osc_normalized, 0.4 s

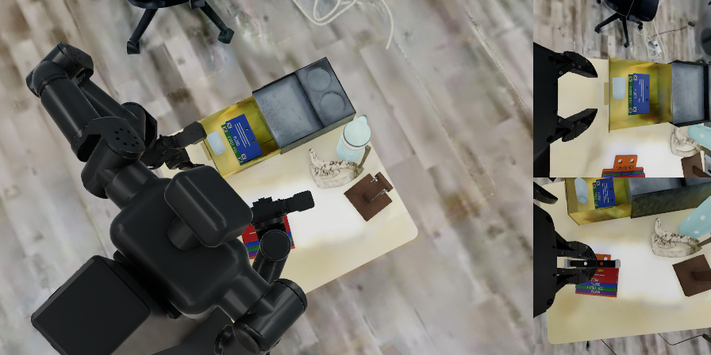R 203 -28 94, 7 6 -100, -47 -88 -9, 16. L 192 257 58, 36 -14 -92, -34 -94 1, 75. Camera 9 -213 1981, 14 14 -98, 69 -72 0

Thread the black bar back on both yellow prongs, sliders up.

[-0.039, -0.006, 0.003, -0.037, 0.034, -0.040, 0.99, 0.000, 0.000, 0.000, 0.000, 0.000, 0.000, -0.44]
